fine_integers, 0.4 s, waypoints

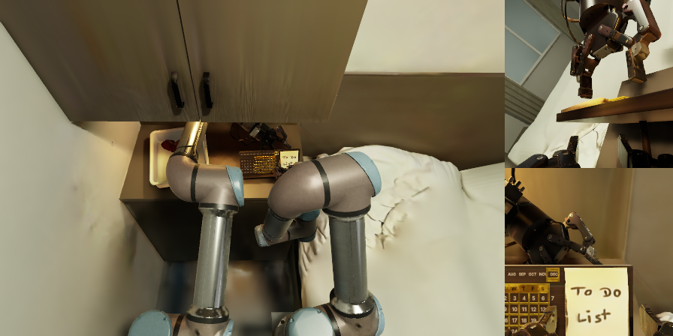R 626 -226 90, 90 7 -42, 8 -100 -1, 88. L 699 -212 85, -49 -77 -40, -36 60 -71, 44. Camera -87 -41 1088, 57 -2 -82, -2 -100 2
62645,-22606,9015,-26112,-923,-16593,8760,69890,-21188,8506,1253,-22030,11705,4433

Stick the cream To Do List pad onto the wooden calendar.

56635,-23022,11875,-26127,-923,-16563,8757,73661,-19410,10839,943,-22832,13042,4476
